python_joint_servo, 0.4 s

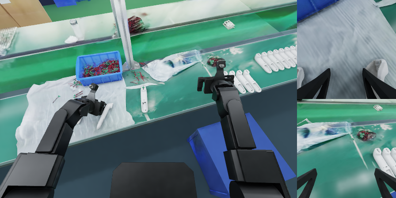R joints -7 8 0 -86 0 0 34, 618 -265 126, 86 -8 -51, -2 -99 13, 99. L joints 4 -21 -3 76 17 -22 -44, 537 281 19, 54 -20 -82, -35 -94 0, 56. Torso joints 20. Base. Camera 220 25 626, 50 1 -87, 0 -100 -1
right.servo_j([-0.120, 0.134, -0.004, -1.504, -0.006, 0.002, 0.589])
right.gripper.move(0.099)
left.servo_j([0.074, -0.360, -0.058, 1.329, 0.299, -0.387, -0.772])
left.gripper.move(0.056)
torso.move(0.020)
base.move(0.000, 0.000, 0.000)

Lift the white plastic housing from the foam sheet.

left.servo_j([0.075, -0.359, -0.058, 1.343, 0.300, -0.387, -0.797])
left.gripper.move(0.057)
